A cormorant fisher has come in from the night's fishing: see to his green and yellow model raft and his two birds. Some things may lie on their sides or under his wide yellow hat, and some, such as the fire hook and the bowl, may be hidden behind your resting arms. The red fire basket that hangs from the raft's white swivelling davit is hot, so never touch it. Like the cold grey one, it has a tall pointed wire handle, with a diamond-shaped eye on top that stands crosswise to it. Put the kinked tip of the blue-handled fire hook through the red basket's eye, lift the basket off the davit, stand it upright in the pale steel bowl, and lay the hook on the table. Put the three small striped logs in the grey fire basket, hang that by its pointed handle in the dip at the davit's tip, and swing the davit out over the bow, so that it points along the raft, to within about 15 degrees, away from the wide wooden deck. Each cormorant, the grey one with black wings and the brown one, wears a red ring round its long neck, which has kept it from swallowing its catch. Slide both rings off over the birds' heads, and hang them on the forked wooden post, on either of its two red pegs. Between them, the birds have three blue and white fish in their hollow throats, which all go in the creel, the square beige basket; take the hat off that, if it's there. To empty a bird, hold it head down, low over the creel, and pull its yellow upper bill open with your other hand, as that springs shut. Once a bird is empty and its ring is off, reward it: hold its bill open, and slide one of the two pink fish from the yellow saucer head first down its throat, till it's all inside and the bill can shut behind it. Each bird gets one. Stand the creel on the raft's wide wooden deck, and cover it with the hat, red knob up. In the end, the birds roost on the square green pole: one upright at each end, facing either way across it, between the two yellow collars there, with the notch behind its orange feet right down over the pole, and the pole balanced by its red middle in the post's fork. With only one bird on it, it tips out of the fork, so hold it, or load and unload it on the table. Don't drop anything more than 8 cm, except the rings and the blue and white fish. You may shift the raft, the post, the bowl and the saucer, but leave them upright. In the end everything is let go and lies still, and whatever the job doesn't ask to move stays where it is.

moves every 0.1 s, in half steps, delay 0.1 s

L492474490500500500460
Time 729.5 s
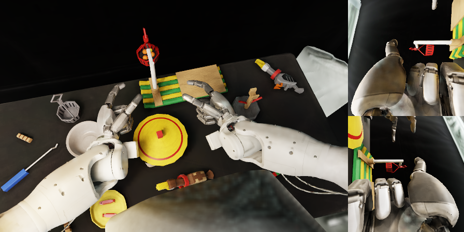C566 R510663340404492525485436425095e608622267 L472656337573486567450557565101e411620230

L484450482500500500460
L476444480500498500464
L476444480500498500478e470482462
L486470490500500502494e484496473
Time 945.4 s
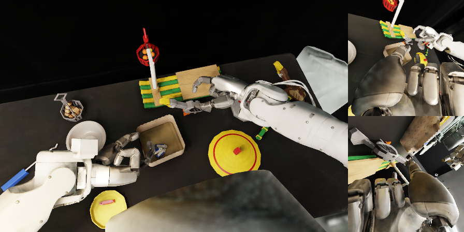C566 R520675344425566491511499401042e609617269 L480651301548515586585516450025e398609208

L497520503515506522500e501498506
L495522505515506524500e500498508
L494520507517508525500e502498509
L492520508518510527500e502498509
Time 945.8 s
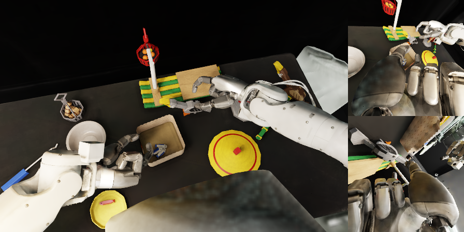C566 R520675344425566491511499401042e609617269 L479656301550514585578536449025e398609209

L492522508519510530500e502498509
L492522508521510530500e501498511
L491518512523510530500e501496511
L488516514525510533500e501496511
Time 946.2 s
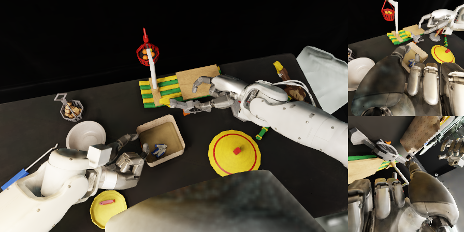C566 R520675344425566491511499401042e609617269 L477661303554513583563560450025e398608211

L488512514527512533500e501496511
L490510516527514533500e501494513
L491508518529514534500e503494513
L491504518531516534500e501494513
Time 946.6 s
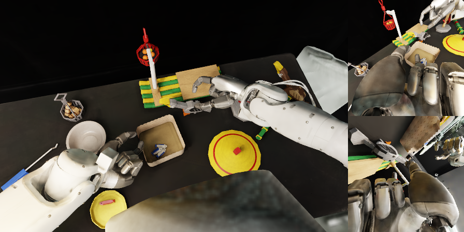C566 R520675344425566491511499401042e609617269 L475664306559511580540582460025e398607214

L491500518533518535500e501494513
L493498519532518537500e503492513
L498494518534518537500e502492515
L500490518536520536500e503492513
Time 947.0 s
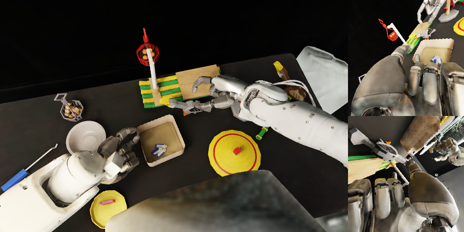C566 R520675344425566491511499401042e609617269 L473664310566509574510597479025e399606217

L504486517536522536500e503492513
L506484516536522536500e503490513
L509482513537524534500e503490513
L514482510537526534500e503490513
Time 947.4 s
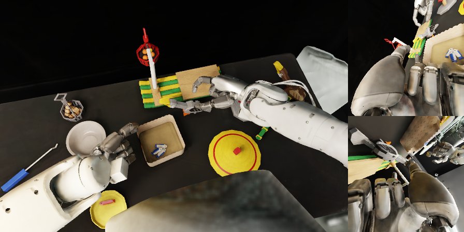C566 R520675344425566491511499401042e609617269 L474661313576509565482598507025e399604219

L517480506538528536500e502488515
L520480503539528534500e503488513
L525480500537530534500e503488513
L528482495537532534500e503486513
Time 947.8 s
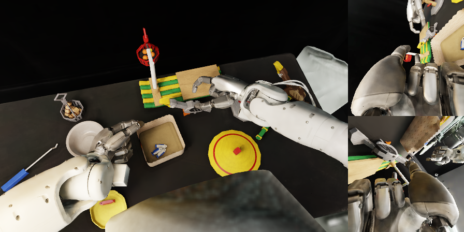C566 R520675344425566491511499401042e609617269 L477657314585514551462583541025e399601222

L530484489539532534500e503486513
L531486485537534532500e503486511
L532490479537536532500e501486511
L531494475537536534500e501484511
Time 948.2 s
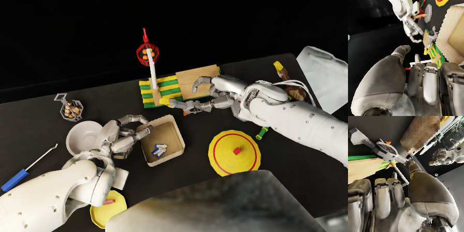C566 R520675344425566491511499401042e609617269 L484654312591525534458556572025e400598225

L530498470533536533500e501484511
L529502466534538531500e501484511
L526506461534538531500e503484511
L522512460532538530500e502484509
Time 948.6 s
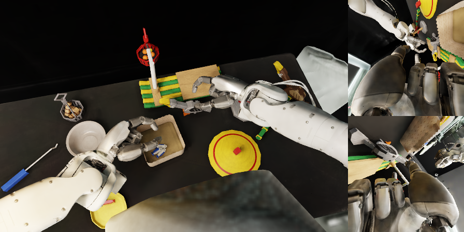C566 R520675344425566491511499401042e609617269 L490654305590541517472524593025e401595227

L519516457530540530500e504484509
L515520456527540531500e502484509
L509524455527538531500e502484509
L503528453526538529500e504484509
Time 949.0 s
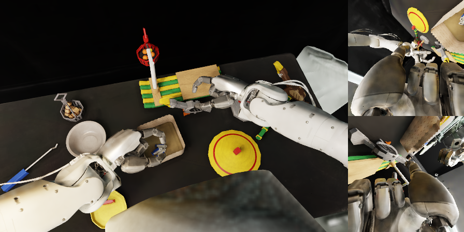C566 R520675344425566491511499401042e609617269 L493658295581559502498498600025e401592229

L499530454524538529500e504484509
L495532455522538528500e502484507
L488534456522538528500e502484507
L481536458522536528500e503484505
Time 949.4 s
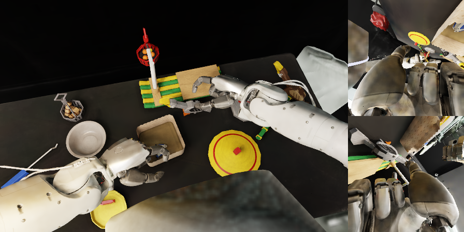C566 R520675344425566491511499401042e609617269 L493665285565576493529483594025e402588230

L477536461520536528500e503484505
L474534463516534527500e503484505
L471534466516532527500e503486505
L468534470515532524500e503486503
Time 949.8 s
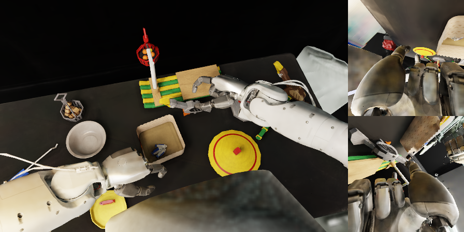C566 R520675344425566491511499401042e609617269 L487673277546589491556479580025e402585231

L466532471513530524500e503486503
L463530474513528524500e501486502
L462526478511526521500e501486502
L462524480511526521500e501488502
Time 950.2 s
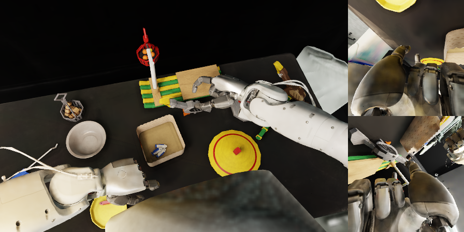C566 R520675344425566491511499401042e609617269 L480680270527596492576484563025e403582232

L463522485510524519500e502488500
L464520487508520516500e501490502
L466518487508520516500e502490500
L469514490506518516500e502492500
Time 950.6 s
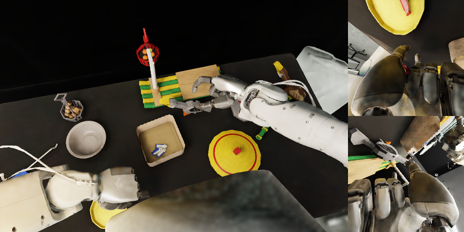C566 R520675344425566491511499401042e609617269 L472685267513599496587491548025e403580232

L473512493505514514500e502492500
L475510494505512512500e502492500
L479508495504512509500e502494500
L484506496502508507500e502496500
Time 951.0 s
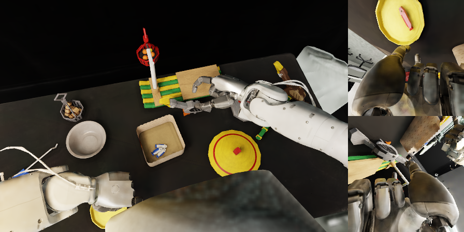C566 R520675344425566491511499401042e609617269 L466687265503600499592498538025e403578232

L488506499503506505500e500498500
L494504501e500498500
Le500498500
hold
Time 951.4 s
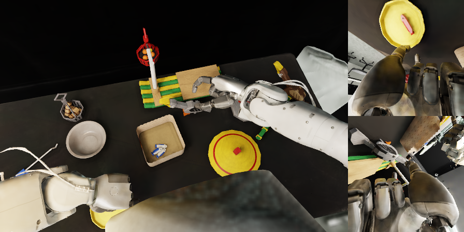C566 R520675344425566491511499401042e609617269 L464688265500600500594500535025e404578232

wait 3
L498514501e501510504
L498542501e503532511
L500546498e503538511
L501522496e503518505
